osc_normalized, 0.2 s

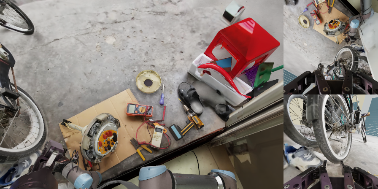R 533 534 139, 68 67 -29, 73 -67 14, 41. L 393 270 719, 62 26 -74, -64 72 -27, 57. Camera 302 50 1138, 41 -11 -91, -26 -97 0

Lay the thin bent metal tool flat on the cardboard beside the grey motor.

[-0.003, 0.015, -0.062, -0.063, 0.006, 0.022, 0.06, 0.000, 0.000, 0.000, 0.000, 0.000, 0.000, -0.30]
